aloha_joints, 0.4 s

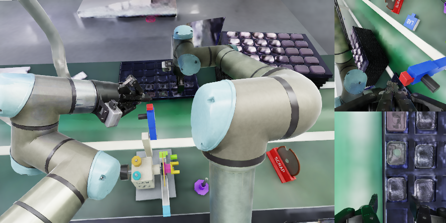R joints 95 -51 76 -115 -90 94, 706 -66 73, 0 0 -100, 100 2 0, 55. L joints 63 -113 132 -159 -115 -74, 417 75 357, 42 -68 -60, -38 47 -80, 2. Camera 86 26 770, 56 -3 -83, -5 -100 0
[1.106, -1.967, 2.297, -2.767, -2.005, -1.290, 0.02, 1.656, -0.892, 1.330, -2.012, -1.570, 1.642, 0.62]

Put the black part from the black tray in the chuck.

[1.106, -1.969, 2.296, -2.766, -2.006, -1.289, 0.02, 1.655, -0.859, 1.322, -2.033, -1.572, 1.641, 0.54]
